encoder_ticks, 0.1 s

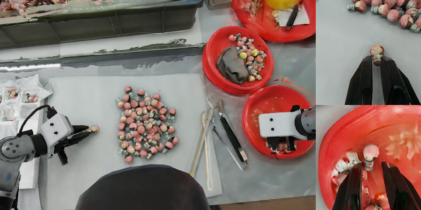R joints 4 -82 3 -4 8 5 65, 179 -307 22, 6 20 -98, 98 -18 2, 21. L joints -21 64 -19 2 -31 7 -57, 261 146 25, 26 -77 -59, -95 -32 0, 9. Camera 98 -4 675, 29 -5 -95, -17 -99 0
2095,1120,2086,1997,2135,2101,2783,21,1812,2773,1831,2075,1695,2133,1396,9

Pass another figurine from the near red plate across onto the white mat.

2088,1126,2108,2005,2120,2105,2785,21,1812,2773,1831,2075,1695,2133,1396,0
